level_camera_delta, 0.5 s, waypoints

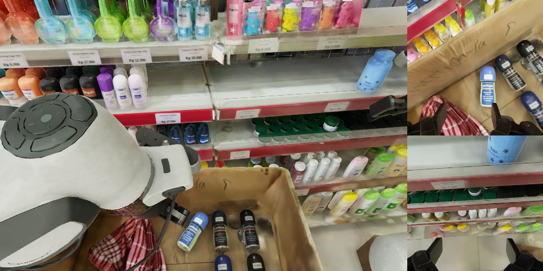R 474 396 482, -1 88 47, 100 -1 4, 89. L -75 456 253, 15 94 30, 86 2 -51, 65. Camera 792, 0 69 72, 100 0 0

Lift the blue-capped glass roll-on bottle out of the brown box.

R500500500500500500501 L529557500497500498499
